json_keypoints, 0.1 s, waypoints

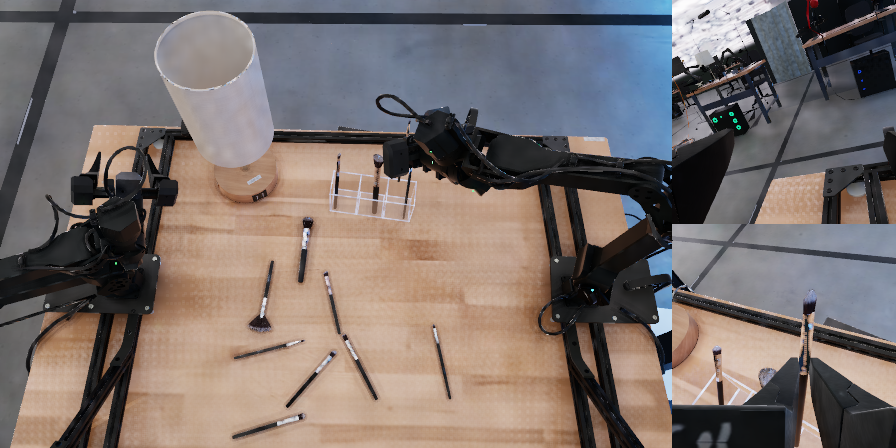R 228 -100 215, 70 41 -59, 38 -91 -17, 5. L 189 437 192, 97 22 -1, 20 -90 -39, 80. Camera -326 35 1025, 42 0 -91, 2 -100 1
{"right": {"points": [144.1, -148.1, 286.2, 222.9, -88.4, 217.1, 232.3, -110.7, 212.9]}, "left": {"points": [71.6, 409.9, 193.3, 198.6, 392.1, 172.3, 178.4, 481.7, 211.4]}}

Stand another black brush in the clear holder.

{"right": {"points": [143.6, -147.7, 266.7, 223.4, -90.1, 197.3, 231.0, -108.3, 193.9]}, "left": {"points": [71.6, 409.9, 193.1, 198.6, 392.2, 172.2, 178.4, 481.7, 211.3]}}
